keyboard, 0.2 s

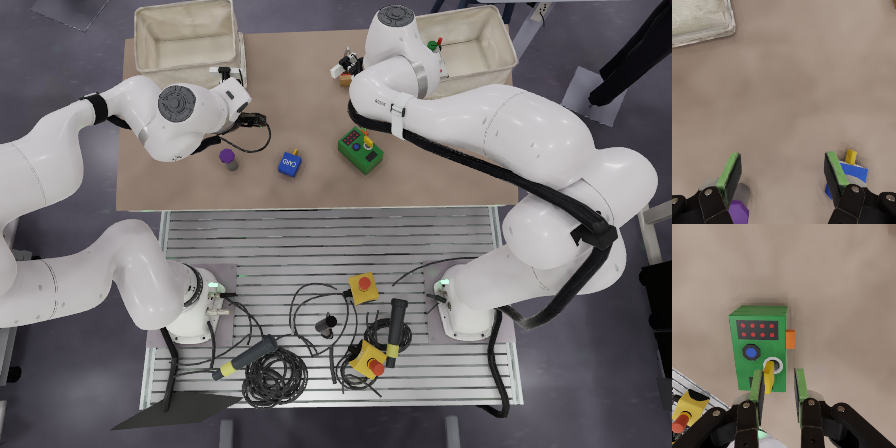R 78 941 555, -8 99 -8, 71 11 69, 31. L -246 949 558, 16 90 40, 99 -13 -11, 74. Camera 1069, -1 96 28, 100 1 0

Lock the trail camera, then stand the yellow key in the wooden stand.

R> d6 f2 s23 i3 l3 z2
